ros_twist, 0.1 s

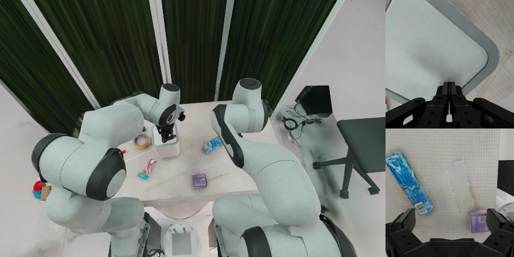R 330 -246 299, -2 0 -100, -100 -2 2, 85. L 385 81 184, -19 18 -97, -69 -72 0, 1. Camera -141 -44 1125, 53 -2 -85, -3 -100 0

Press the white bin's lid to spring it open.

right_twist: {linear: {x: 0.000, y: 0.000, z: 0.000}, angular: {x: 0.00, y: 0.00, z: 0.00}}
right_gripper: {position: 0.085}
left_twist: {linear: {x: -0.001, y: 0.002, z: 0.077}, angular: {x: 0.00, y: 0.00, z: 0.00}}
left_gripper: {position: 0.000}
